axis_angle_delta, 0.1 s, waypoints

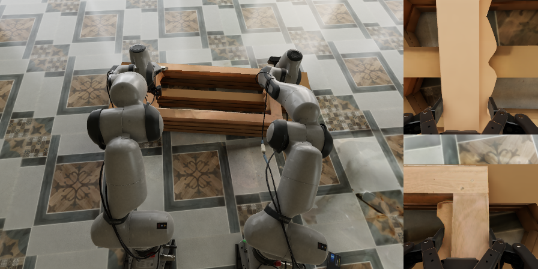R 849 -337 102, 30 1 -95, 0 -100 -1, 77. L 703 344 109, 0 2 -100, 0 -100 -2, 76. Camera -88 34 1187, 48 1 -88, 6 -100 2

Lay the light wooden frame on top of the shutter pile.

right position: -0.5 -0.5 1.5; rotation: -0.65 0.59 -0.48 0.6; gripper: 8.9
left position: -0.5 -0.5 1.0; rotation: -0.61 0.66 -0.44 0.6; gripper: 8.9
